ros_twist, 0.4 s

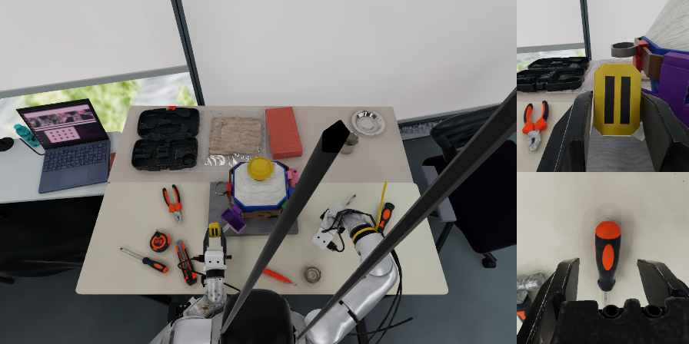R 319 -245 58, 16 -15 -98, 66 75 0, 46. L 266 122 160, 100 7 6, 7 -99 -8, 30. Camera -2 0 981, 49 -1 -87, -1 -100 0

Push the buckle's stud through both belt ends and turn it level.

right_twist: {linear: {x: 0.000, y: 0.000, z: 0.000}, angular: {x: 0.00, y: 0.00, z: 0.00}}
right_gripper: {position: 0.046}
left_twist: {linear: {x: -0.004, y: -0.124, z: -0.003}, angular: {x: 0.13, y: -0.43, z: -0.09}}
left_gripper: {position: 0.000}
